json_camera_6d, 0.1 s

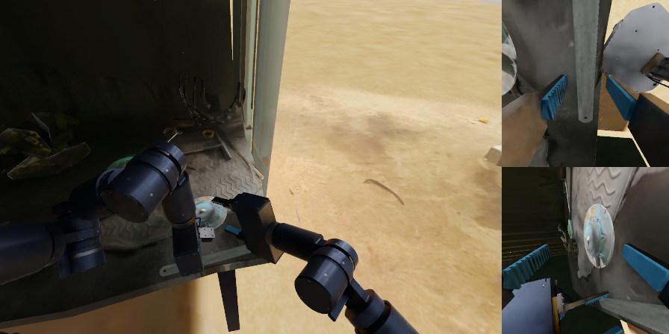R -71 126 623, -75 -11 66, 27 85 45, 91. L -134 219 571, 0 76 66, 28 63 -72, 48. Base. Head 14 41. Camera 563, 0 -76 -66
{"right": {"position": [-0.071, 0.126, 0.623], "rotation": [0.607, -0.516, 0.604, 0.272, 0.849, 0.453], "gripper": 0.091}, "left": {"position": [-0.134, 0.219, 0.571], "rotation": [0.960, -0.182, 0.215, 0.281, 0.630, -0.724], "gripper": 0.048}, "base": [0.000, 0.000, 0.000], "head": [0.248, 0.719]}

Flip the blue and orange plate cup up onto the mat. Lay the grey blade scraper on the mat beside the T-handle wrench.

{"right": {"position": [-0.077, 0.124, 0.623], "rotation": [0.604, -0.521, 0.604, 0.272, 0.846, 0.458], "gripper": 0.091}, "left": {"position": [-0.133, 0.222, 0.573], "rotation": [0.959, -0.181, 0.216, 0.282, 0.629, -0.724], "gripper": 0.048}, "base": [0.000, 0.000, 0.000], "head": [0.248, 0.716]}
